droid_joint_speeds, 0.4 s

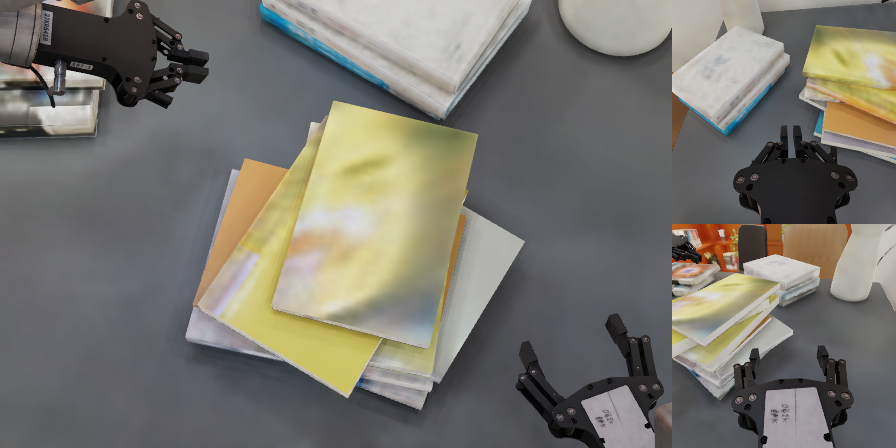R joints -36 24 0 -127 14 10 28, 347 -109 112, 73 65 -22, 66 -75 -1, 70. L joints -6 63 7 -90 -35 10 -64, 441 286 140, 42 -77 -49, -89 -44 -7, 7. Camera 120 3 801, 33 15 -93, 41 -91 0

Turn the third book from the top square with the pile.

[-0.10, 0.00, -0.07, 0.03, -0.07, -0.17, 0.03, 0.00, -0.40, -0.16, 0.35, 0.24, 0.14, -0.16, -0.18, 0.90]
